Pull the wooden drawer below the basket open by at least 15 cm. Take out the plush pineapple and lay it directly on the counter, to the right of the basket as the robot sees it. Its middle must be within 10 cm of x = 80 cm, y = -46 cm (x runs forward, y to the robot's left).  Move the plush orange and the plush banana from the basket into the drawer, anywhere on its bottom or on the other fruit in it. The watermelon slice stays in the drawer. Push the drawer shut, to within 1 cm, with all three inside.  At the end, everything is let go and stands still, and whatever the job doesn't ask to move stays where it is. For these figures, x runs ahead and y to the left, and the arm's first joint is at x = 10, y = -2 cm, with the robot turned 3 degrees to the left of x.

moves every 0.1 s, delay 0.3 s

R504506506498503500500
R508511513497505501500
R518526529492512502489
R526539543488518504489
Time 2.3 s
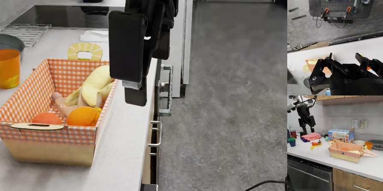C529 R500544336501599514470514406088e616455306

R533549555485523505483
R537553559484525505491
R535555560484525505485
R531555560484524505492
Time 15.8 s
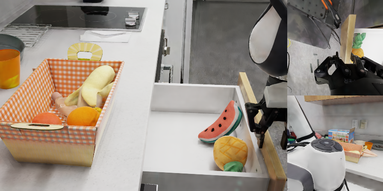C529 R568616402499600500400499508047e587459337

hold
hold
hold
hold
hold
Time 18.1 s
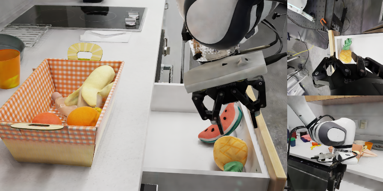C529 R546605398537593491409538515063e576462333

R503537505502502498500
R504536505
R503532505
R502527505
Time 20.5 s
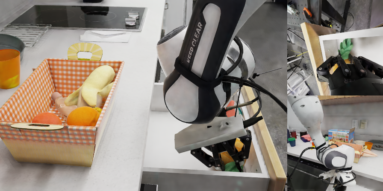C529 R550633399543590491412544518029e554478342

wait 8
R498490499
R497481500
R496458500500498500490
R496437500500496499490
R498415500500494499490
R499403499500493499490
R497399504500493499490
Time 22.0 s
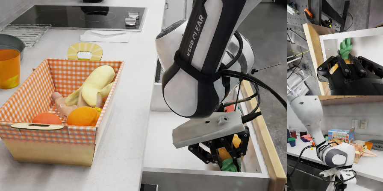C529 R547627400542590492411543516029e558474340

R495401509500493499490
R487416529501485499490
R479431548501475499490
R473451566501470497490
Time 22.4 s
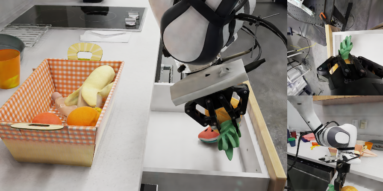C529 R544600402543590495410543508029e571464334

R469467577501468495490
R466478584501468494490
R463485589502467493490
R456492591502467493490
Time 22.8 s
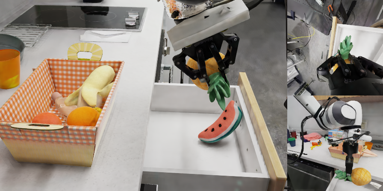C529 R535581417538592507409538484028e578461333

R450497591502468494490
R443503588502469495490
R438508586501470496490
R433513583501471496490
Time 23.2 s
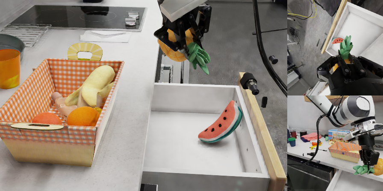C529 R524574440535591520420541456028e568467339

R431516581501471497490
R432521577501471497490
R435525572501471498490
R449533555501480498490
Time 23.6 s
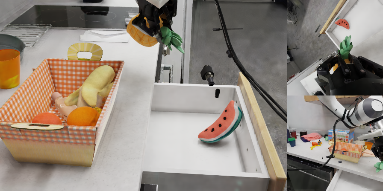C529 R508574463529591531437542435028e558479350

R462539539501488498490
R475540523500494499490
R481537512500496499490
R486531507
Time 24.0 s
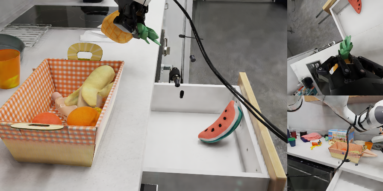C529 R494580479522590537453543423028e552494360

R488526504
R490518503
R491513502
R491510501500499500532
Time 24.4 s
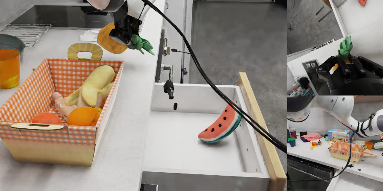C529 R492588482522590538455544422028e550502364

R491509501500499500532
R492509500500499500532
R494510500500499500522
R496508500500499499513
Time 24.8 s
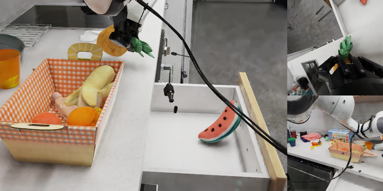C529 R491589482522590538455544422038e549504365

R498504500
hold
hold
R501497500
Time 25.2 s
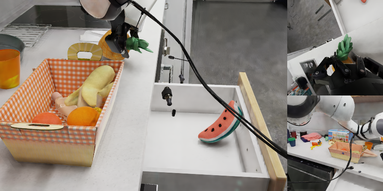C529 R490592482522590538456544422060e549506365

R502498499
R502499499
R502499499
R502499499
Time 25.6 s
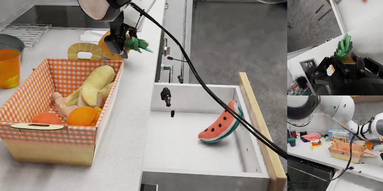C529 R489592482521590538456544422061e549507366

R502499499
R502499499
R502499499
R502499499
R502499499
R502499498
R502500498
R501500498
R501499498
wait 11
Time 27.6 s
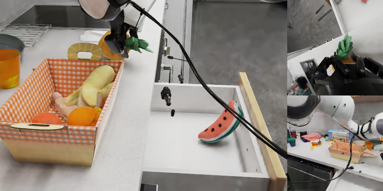C529 R490592482522590538456544422061e549506365

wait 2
R498491498
R496482494
R491460484
R488442475
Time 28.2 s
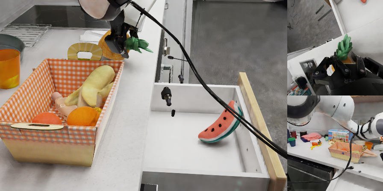C529 R490591482522590538456544422061e549505365

R486443464503510505500
R488452458506521510500
R490469451509530514500
R492481448511535516500
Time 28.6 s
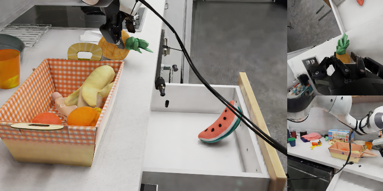C529 R486578477521590539455544422061e549499360

R492487446512537518500
R490488448513537519500
R490486449514537520500
R489484450514537520500
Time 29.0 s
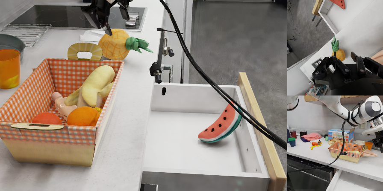C529 R482569462520589540427541445061e549488350

R488485450515537520500
R487486451515537521500
R484493451511534514500
R483498451506531507500
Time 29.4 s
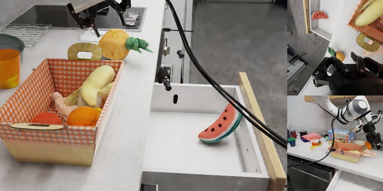C529 R478565446520588543406530482061e550480338

R481507450498528496508
R477513451492526489508
R470517459489522487505
R465523467490519487500
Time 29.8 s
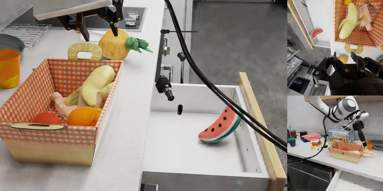C529 R477565428527588539404523515063e549478331

R468524482493514490500
R472523494496510493500
R478517503499507497500
R482511506500504500500
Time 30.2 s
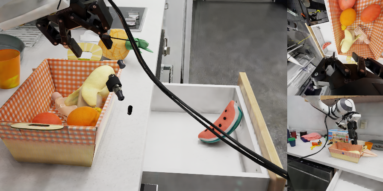C529 R473567412546586521413540529069e541488332

R484506505500503501500
R486504503500503502500
R487504502500502502500
R488506502500502502500
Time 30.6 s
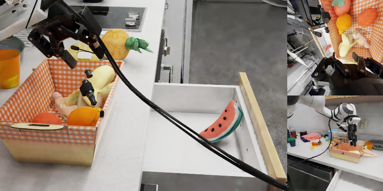C529 R471570412551584518416544532069e536498336

R488506503
R489502503502501503500
R489496502502500503500
R491492500502499503500
